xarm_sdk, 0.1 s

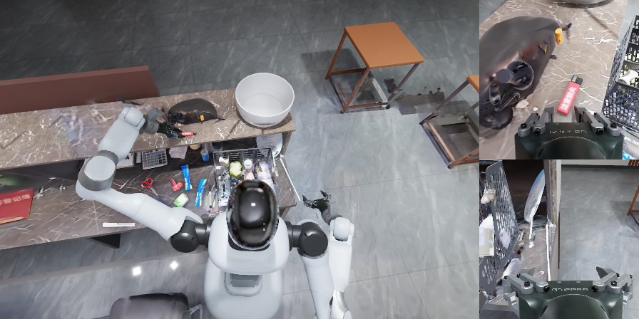R 306 -351 155, 79 20 -58, 25 -97 1, 102. L 541 358 342, 33 -51 -79, -84 -55 0, 35. Camera -173 28 1382, 48 2 -88, 4 -100 0
right.set_servo_cartesian([306.1, -351.2, 154.5, 178.9, -54.6, 15.6])
right.set_gripper_position(850)
left.set_servo_cartesian([541.5, 357.6, 341.5, 179.8, -37.7, -56.6])
left.set_gripper_position(292)

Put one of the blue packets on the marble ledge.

left.set_servo_cartesian([539.0, 359.5, 350.8, 179.5, -37.6, -56.5])
left.set_gripper_position(301)
